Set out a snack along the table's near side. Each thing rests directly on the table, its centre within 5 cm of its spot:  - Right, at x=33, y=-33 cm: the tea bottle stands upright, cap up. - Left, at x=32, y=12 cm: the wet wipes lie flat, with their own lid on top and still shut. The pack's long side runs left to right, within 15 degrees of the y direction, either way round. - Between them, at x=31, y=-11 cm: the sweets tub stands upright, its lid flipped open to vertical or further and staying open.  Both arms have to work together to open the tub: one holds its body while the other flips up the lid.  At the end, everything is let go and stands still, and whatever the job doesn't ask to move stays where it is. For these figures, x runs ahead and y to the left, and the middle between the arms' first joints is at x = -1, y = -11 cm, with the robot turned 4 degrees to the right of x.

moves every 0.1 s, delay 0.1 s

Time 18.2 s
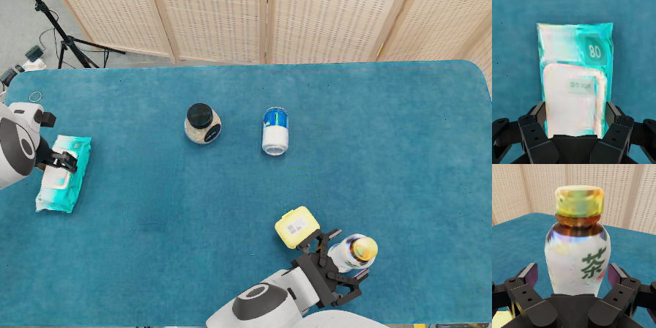C569 R551691274582531549551501414085e540562214 L376712327500600500599500490069e416577245

R501504498
R491501493 L505497495500503500490
R480499488 L509494491500506500490
R467497481 L517494484500511500490
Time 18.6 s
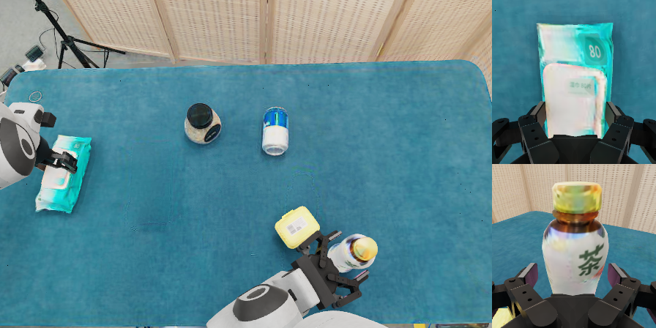C569 R551692273581532549551500414085e539562214 L376712327500600500599500488069e417576244

R458494477500501500500 L523494479500514500490
R462492481 L521494481500512500490
R461494488497501505500 L526494477501516501490
R461497494493502511500 L529494473501520501490
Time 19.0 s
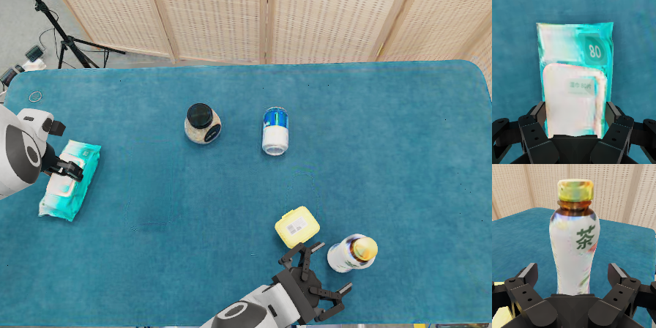C569 R541692267580534550553501415085e537562211 L381712322502600499597498476069e418573242

R469497498492502511500 L525494477502518502490
R470495504491502514500 L528494473501519502490
R472493506490501516500 L530494471502521502490
R478492506491501514500 L525494476502518502490
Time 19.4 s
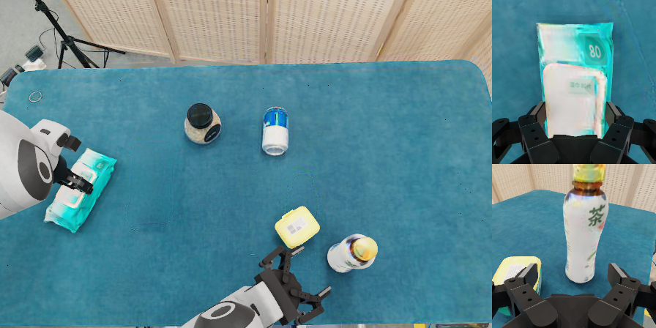C569 R530694265575547546553499415085e537561208 L390712315502600499591498459069e420570237

R479491508491501515500 L527494473502519502490
R479493508490501517500 L529494471502521502490
R482494507491501514500 L524494476502518502490
R485494510491501515500 L527494474502520502490
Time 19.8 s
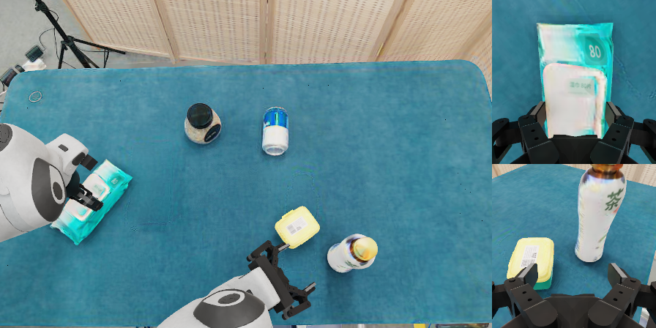C569 R523695267566563541553499415085e540558203 L398712307502600499581498442069e422566232

R487495512490501517500 L529494473502522502490
R490496510491502515500 L524494478502518502490
R494495513490501516500 L527494476502519502490
R496495515490501517500 L529494474502521502490
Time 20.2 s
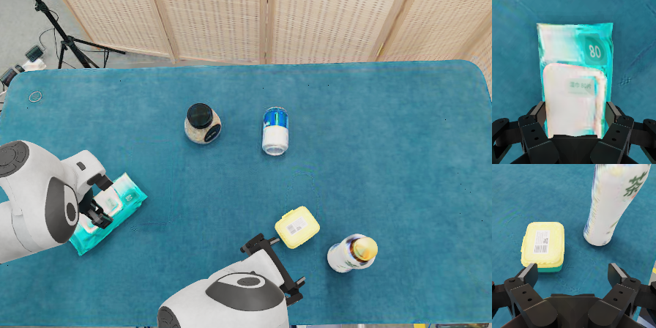C569 R518696270555576534554499416085e543557200 L407712299502600499568498427069e425563227

R498495513491501514500 L525493478502519502490
R504495515491501515500 L527493476502520502490
R506496516490500517500 L530493474502522502490
R506496514492500515500 L524493479502519501490
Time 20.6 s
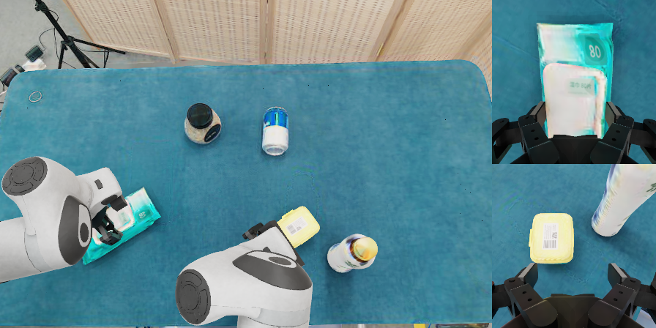C569 R516696274542587525554498416085e546556199 L415712291502600498553497415069e427560223

R512496517492500516500 L527493477503520501490
R515497518491500517500 L529493475503521501490
R514496514492500514500 L524493480503518501490
R517496516493500514500 L526493480503518501490
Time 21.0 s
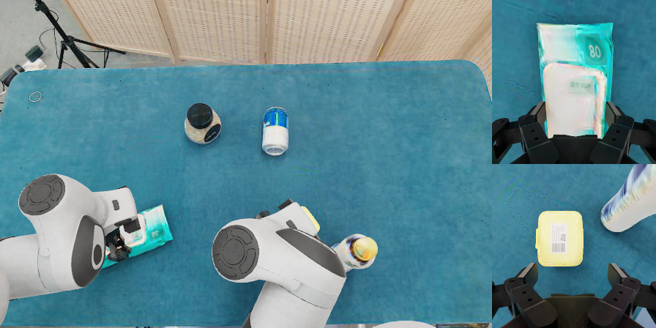C569 R518697279527595515555498416085e549556201 L423712283501600497534497406069e430558218

R515497515493500513500 L525493482503517501490
R512498514493500513500 L523493484503516501490
R510498512495500511500 L519493488503513501490
R508499512496500509500 L516494491503511501490
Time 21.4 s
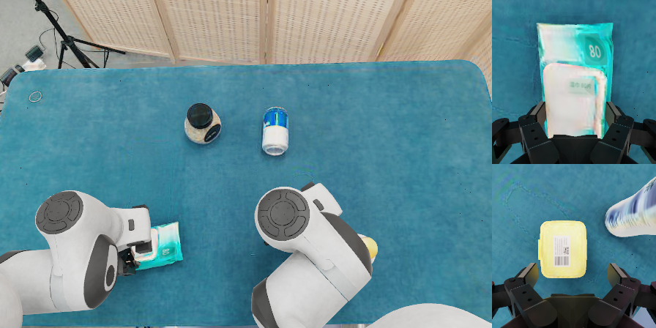C569 R522697283514599508555499416085e551556202 L430712276501600497518497402069e432557214

R505499511496500508500 L513496494504509501490
R503500511496500507500 L512496496504508500490
R503500511497500507500 L511497497503507500490
R503501511497500506500 L510498497503506500490
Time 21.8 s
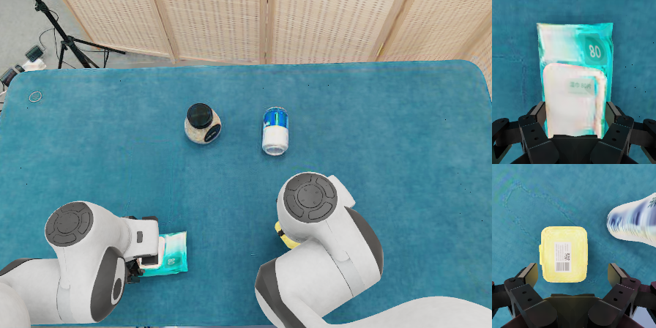C569 R524697285507600504555499417085e552556202 L434713273501600498508498400069e434556212

R503502511496500506500 L511498497502505500490
R502503511496500506500 L511499496502505500490
R502503510496500505500 L511500496502505500490
R501503508497501504500 L509500497502504500490
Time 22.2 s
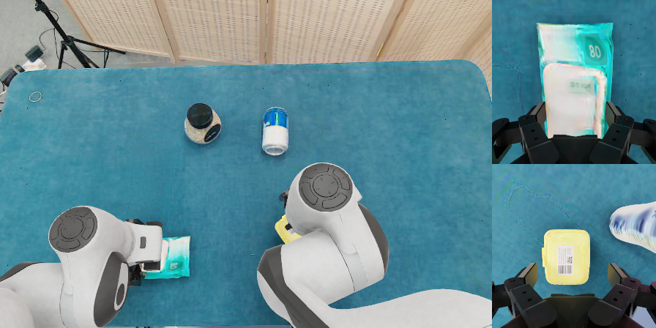C569 R525696287503600502556500417085e552557203 L435713272500600498503498400069e434556211

R501502506497501503500 L508499498
R500502505498501502500 L506499499
R499501505 L506499499
R499501504 L505499500
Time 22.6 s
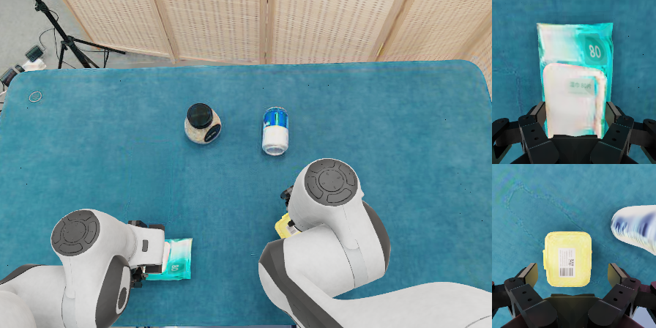C569 R526697288501600502555501417085e552557204 L436713271500600499501499400069e435556211

R499501504 L505499500
R500501504 L505499500
R500501503 L503499501
L502499501
L500499502
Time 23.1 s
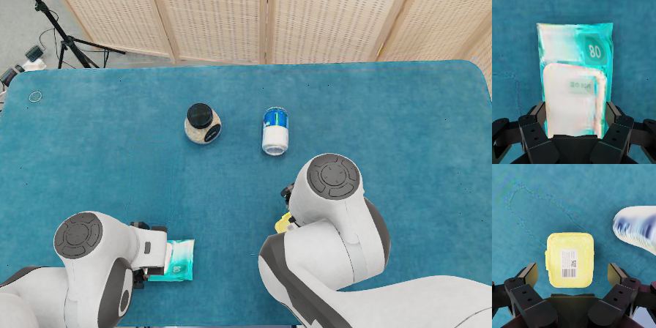C569 R526697289500600500555500416085e552557205 L438713271500600500500500400069e435556210

L500499502
L500499502
L500499502
L500499502
L500499502
L500499502
L500499502
L500499502
L500499502
L499499502
L499499502
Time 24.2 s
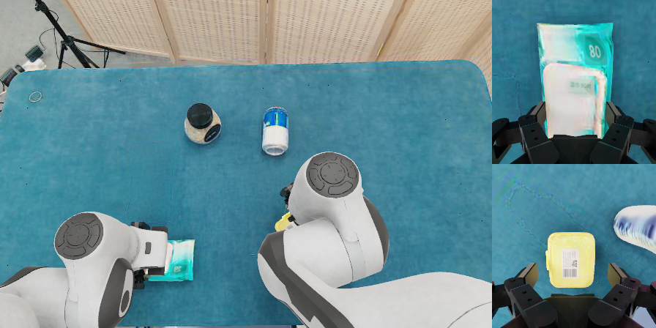C569 R525698289500600500555500416085e552557206 L438713271500600500500500400069e435556210

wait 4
L499500501500500500516
L499500501500500500516
L499500501500500500516
L499500500500500500509
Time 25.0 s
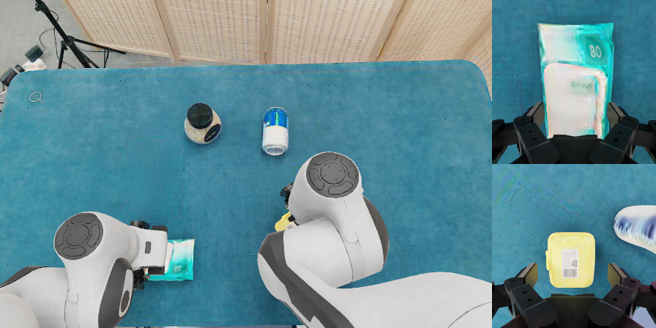C569 R525698289500600500555500416085e552557206 L438712271500600500500500400080e435556210

hold
L500502498
L500502497
L500502497
L500502497
L500502497
L500502497
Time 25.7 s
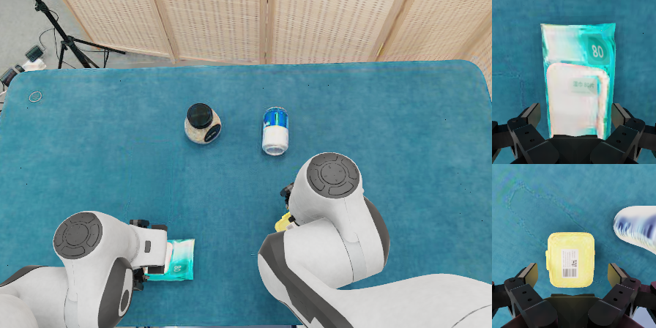C569 R525697289500600500555500416085e552557206 L438712272500600501500501400085e435556210

L501488498499500499500
L503473498499500498500
L515463498499501490500
L527456499501502484500
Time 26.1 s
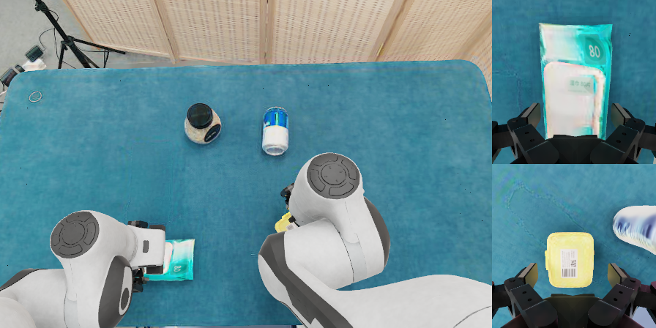C569 R526697288500600500555500416085e552557205 L438710271502600499503499400085e435555207

R500506501 L536457499502503478500
R499512502 L540461498502503476500
R499519503500499500500 L540471497502503475500
R498525505 L539480497502503475500
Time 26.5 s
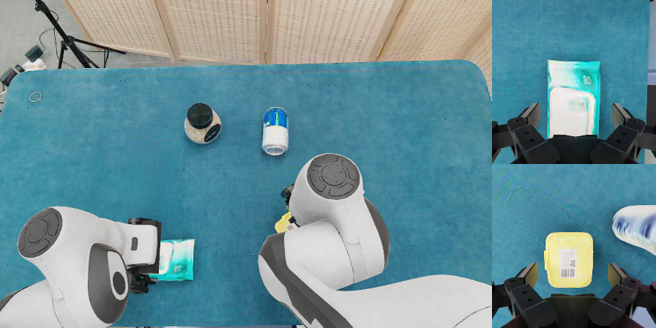C569 R526698288500600500555500416085e552557206 L448700270523597500503499400085e435554193

R498529506 L538491498501502475500
R498532507 L537498498501502475500
R499531508 L536508500501502475500
R500530508 L534517502500503476500
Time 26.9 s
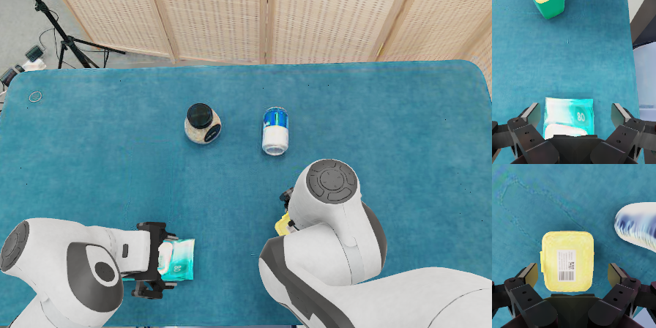C569 R525702287499600499555500417085e552558209 L460696268549587502503500400085e432554191

R500523509 L521519504499503484500
R500521509 L517525506498503487500
R500519510 L516526508499503488500
R500518510 L517525507499503488500
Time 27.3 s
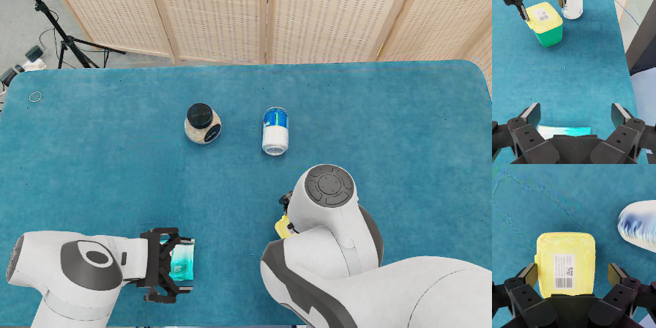C569 R525707287499600499556500417085e552560213 L467698266565576502503501400085e432554199

R500517510 L513524507499503490500
R500517509 L511522507499502492500
R499517509 L509519507500502493500
R499517509 L508517507500502493500
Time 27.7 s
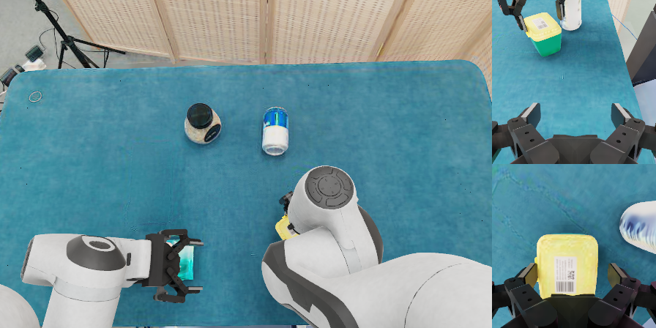C569 R525708287499600500556500417085e552561215 L472702266573568501502500400085e435556210

R499517509 L507516506501502493500
R499516509 L506515506501501494500
R499516509 L505515506501501494500
R498515509 L504515506500501495500
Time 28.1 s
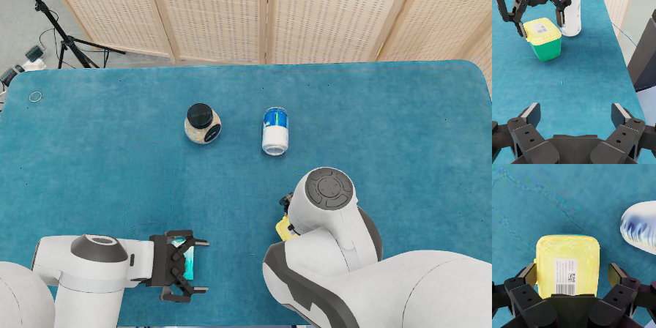C569 R526710287499600499556500417085e552561216 L475705266577563501502500400085e436558217

R498514510 L501513506500501496500
R498513510 L499511507
R498512510 L498509507
R498512510 L498508507
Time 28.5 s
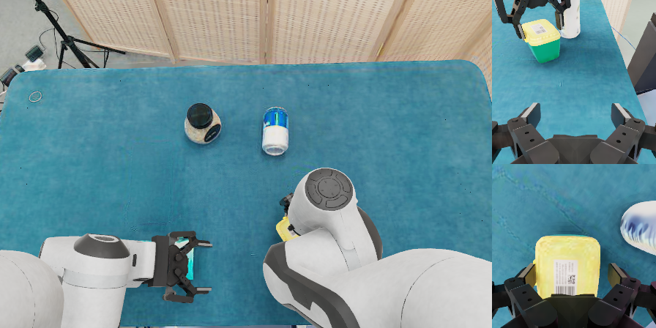C569 R526710287499600499556500417085e552561217 L476706266579561500501499400085e437559220

R498512510 L498507507
R497511508 L498507506
R497509506 L497507505
R497505503 L498506503
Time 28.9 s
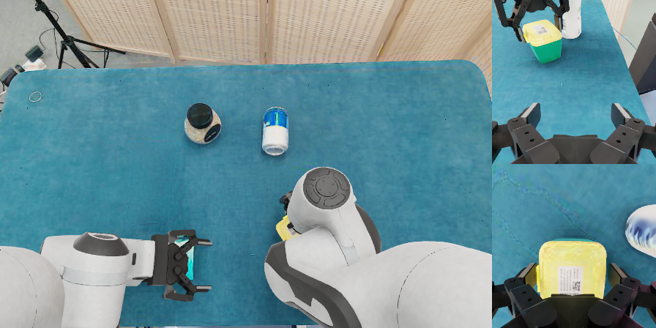C569 R526712289500600500555500417085e552563219 L476707267580560501501500400085e437560222

R498501501 L499504502
R500498500
R501496499
R502496498 L501498500
